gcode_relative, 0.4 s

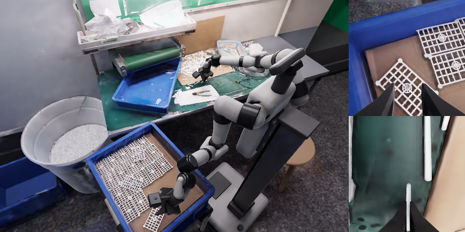R 558 -236 12, 6 -1 -100, 99 -16 6, 3. L 28 601 111, 28 64 -72, 92 -39 1, 25. Camera -212 714 983, 50 -43 -75, -65 -76 0

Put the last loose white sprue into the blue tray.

T1 G91 G1 X-0.6 Y1.8 Z34.9 A0.0 B-0.1 C0.0 S0.0
T2 G91 G1 X0.0 Y0.0 Z0.0 A0.0 B0.0 C0.0 S25.6
